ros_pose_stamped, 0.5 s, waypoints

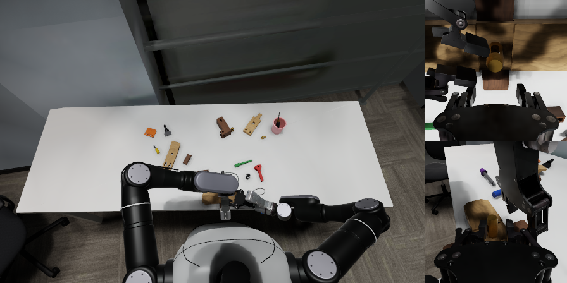R 301 -30 56, 38 89 -25, 92 -39 0, 25. L 356 -5 40, 25 1 -97, -1 100 1, 53. Camera 59 29 1159, 43 0 -90, -5 -100 -2
right_pose: {position: {x: 0.3009, y: -0.0299, z: 0.0560}, orientation: {x: -0.660, y: -0.436, z: -0.510, w: 0.339}}
right_gripper: {position: 0.0245}
left_pose: {position: {x: 0.3558, y: -0.0050, z: 0.0402}, orientation: {x: -0.006, y: 0.992, z: 0.006, w: 0.125}}
left_gripper: {position: 0.0528}

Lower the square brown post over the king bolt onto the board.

right_pose: {position: {x: 0.3167, y: -0.0484, z: 0.0838}, orientation: {x: -0.697, y: -0.417, z: -0.490, w: 0.318}}
right_gripper: {position: 0.0268}
left_pose: {position: {x: 0.3702, y: 0.0380, z: 0.0808}, orientation: {x: -0.040, y: 0.990, z: -0.015, w: 0.137}}
left_gripper: {position: 0.0538}
